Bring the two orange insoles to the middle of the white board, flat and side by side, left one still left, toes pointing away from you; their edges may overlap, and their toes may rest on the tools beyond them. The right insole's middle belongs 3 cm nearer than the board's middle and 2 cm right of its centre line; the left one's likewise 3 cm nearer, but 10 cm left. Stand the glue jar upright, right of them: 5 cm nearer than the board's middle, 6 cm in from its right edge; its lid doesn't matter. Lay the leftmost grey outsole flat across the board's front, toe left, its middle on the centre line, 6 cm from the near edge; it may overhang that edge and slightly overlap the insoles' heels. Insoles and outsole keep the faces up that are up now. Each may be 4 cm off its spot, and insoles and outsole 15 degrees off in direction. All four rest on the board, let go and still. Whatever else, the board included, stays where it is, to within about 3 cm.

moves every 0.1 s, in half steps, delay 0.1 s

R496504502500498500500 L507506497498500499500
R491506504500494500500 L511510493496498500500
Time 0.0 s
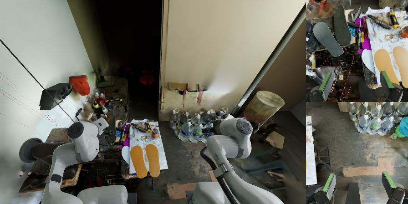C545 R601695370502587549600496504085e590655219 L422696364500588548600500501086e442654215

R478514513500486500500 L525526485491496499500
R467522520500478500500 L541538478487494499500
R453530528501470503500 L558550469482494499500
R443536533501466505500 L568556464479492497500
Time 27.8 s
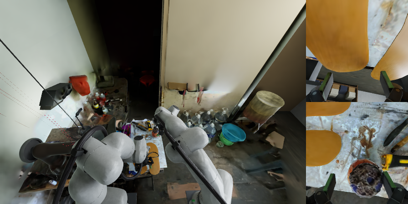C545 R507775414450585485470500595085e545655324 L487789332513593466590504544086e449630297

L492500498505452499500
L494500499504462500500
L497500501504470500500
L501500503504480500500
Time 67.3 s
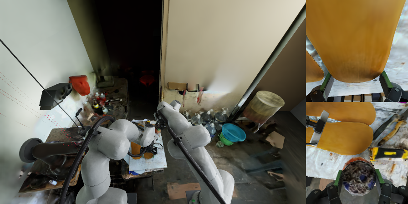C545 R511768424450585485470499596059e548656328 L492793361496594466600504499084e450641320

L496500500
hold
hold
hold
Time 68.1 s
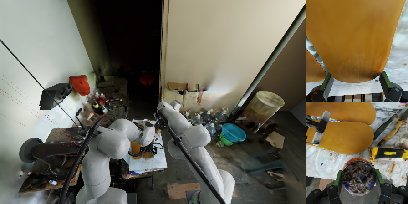C545 R511768424450585485470499596059e548656328 L491793362495594465600505499084e450641321

hold
hold
hold
hold
L500498500501500498514
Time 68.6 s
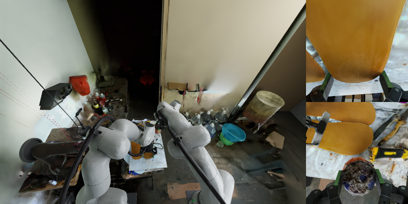C545 R511768424450585485470499596059e548656328 L491793361494594465600505498084e450641321

hold
hold
hold
hold
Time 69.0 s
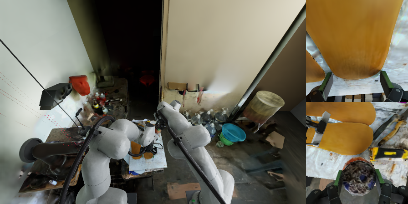C545 R511768424450585485470499596059e548656328 L491793361494594465600505498086e450641321

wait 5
L499498497
L499498497
L497494489
L497490482
L495476474
L493464468500498500500
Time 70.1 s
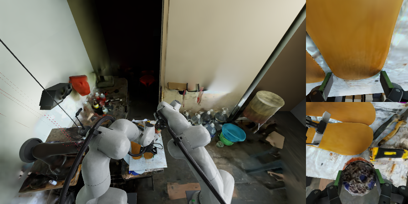C545 R511768424450585485470499595059e548656328 L491793361495594465600505498086e450641320

L481438473
L468418479502500504500
L447408487506504510500
L432406492509508517500
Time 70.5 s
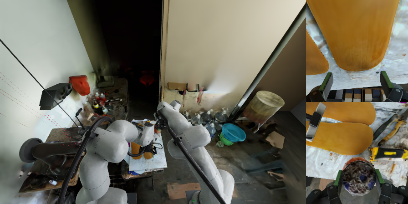C545 R511768424450585485470499595059e548656328 L489788360495594466600505499086e449638315

L421422495514512527500
L412440496521518536500
L408456498524520542500
L408466498524520545500
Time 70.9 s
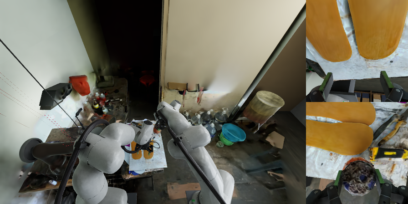C545 R511768424450585485470499595059e548656328 L479777362483595474598516492086e448632304

L410468498524520545500
L414466500526520546500
L415464503529520545500
L414460504529520545500
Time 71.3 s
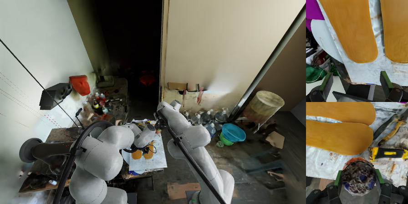C545 R511768424450585485470499595059e548656328 L467775363461591487592537484086e447631299

L413460506530520544500
L412458508532520545500
L413456509532520545500
L415456510532522545500
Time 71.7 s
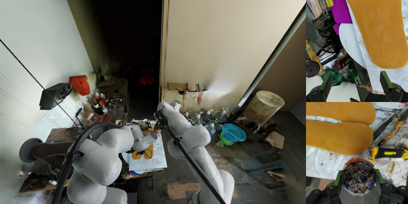C545 R511768424450585485470499596059e548656328 L454772365443582504580557480086e447630295

L419456510532522545500
L421454511533522543500
L422454514533524543500
L424452515534524544500
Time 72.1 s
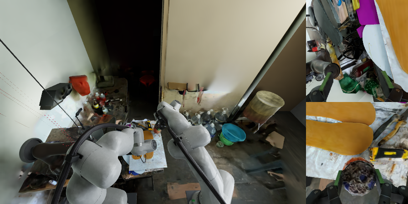C545 R511768424450585485470499596059e548656328 L441768366428567520564574480086e447629294

L420458520532524540500
L418466523532522536500
L419486531524516526500
L414504535519510518500
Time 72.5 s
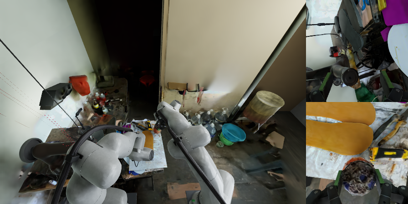C545 R511768424450585485470499596059e548656328 L429763368420548536545588484086e447629294

L423516535512506512500
L421530539509502508500
L422538544507502504500
L424542545506500501500
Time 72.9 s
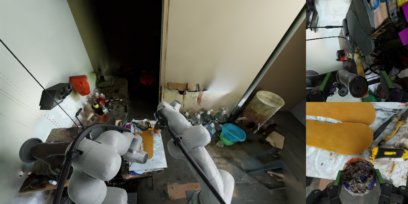C545 R511768424450585485470499596059e548656328 L417765372419541541539591486086e445630298

L443534541507500500500
L454534542505500499500
L464530544507502497500
L467528543507502497500
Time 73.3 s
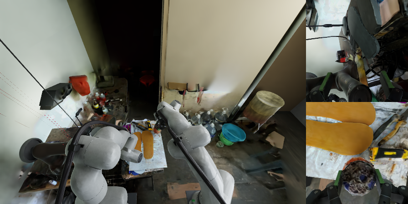C545 R511768424450585485470499596059e548656328 L407769374418540541538592487086e442632305

L470526538507502497500
L474524536507502497500
L480522533507502497500
L483520532507502497500
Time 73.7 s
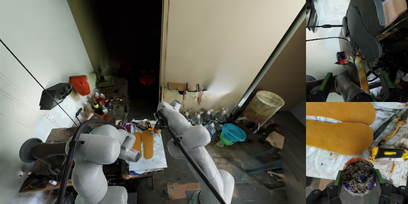C545 R511768424450585485470499595059e548656328 L402771377418540541538592487086e440634309

L486520531507502497500
L484520530507502497500
L484520530507502497500
L487518530507502497500
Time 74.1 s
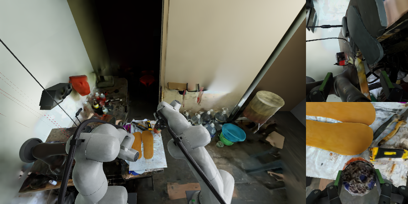C545 R511768424450585485470499595059e548656328 L400772378418540541538592487086e439635312

L491514527507502497500
L496512526507502497500
L500510523507502497500
L500510523507502497500
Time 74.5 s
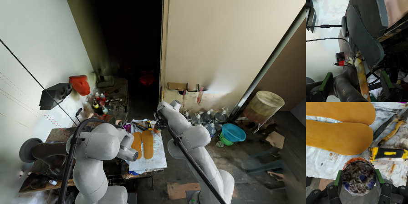C545 R511768424450585485470499595059e548656328 L399773379418540541538592487086e439636313

L500508523507502497500
L499510518
L497508512
L499506506
